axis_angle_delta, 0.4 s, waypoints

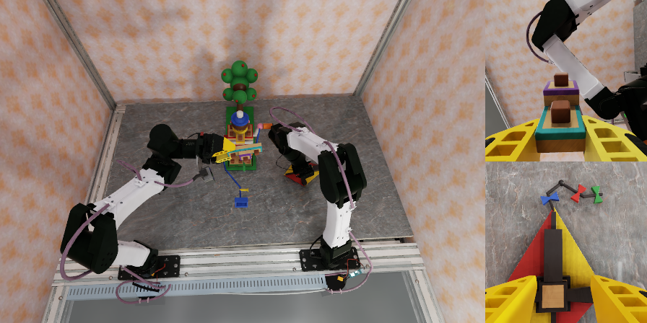R 324 -271 71, 4 -56 -83, -99 -12 3, 47. L 236 12 344, -13 -99 8, 20 -11 -97, 31. Camera -175 4 956, 52 -3 -85, -5 -100 0

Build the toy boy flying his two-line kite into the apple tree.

right position: 1.1 -0.6 -2.1; rotation: 0.43 -0.90 0.07 2.7; gripper: 4.7
left position: 0.0 0.0 0.0; rotation: 0.42 0.90 -0.14 0.1; gripper: 0.0
